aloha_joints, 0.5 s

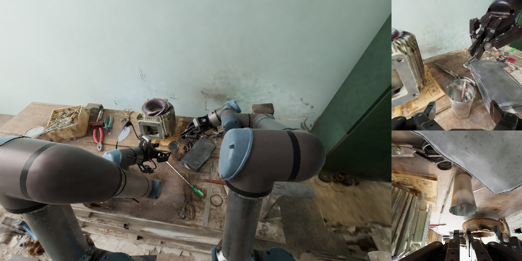R joints 85 -66 99 -108 -35 -107, 584 55 182, -8 83 -55, -100 -9 0, 13. L joints 77 -72 140 -207 -114 -161, 523 158 142, 60 -54 -59, -67 -74 0, 87. Camera -56 7 905, 68 -2 -73, -3 -100 0
[1.347, -1.265, 2.440, -3.621, -1.982, -2.811, 0.99, 1.489, -1.159, 1.734, -1.891, -0.614, -1.865, 0.15]

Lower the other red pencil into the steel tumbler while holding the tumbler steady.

done
